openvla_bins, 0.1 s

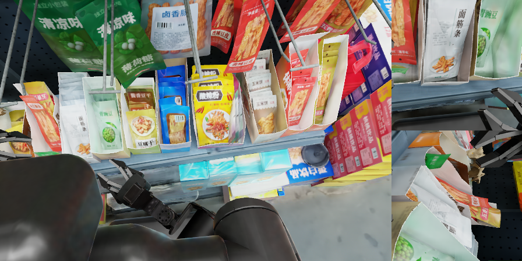R -241 110 693, -81 -52 28, 59 -75 29, 38. L -422 43 612, 38 10 92, 10 98 -15, 32. Camera 753, 1 -35 -94

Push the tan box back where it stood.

129 129 128 128 128 128 95 128 128 128 128 128 128 77
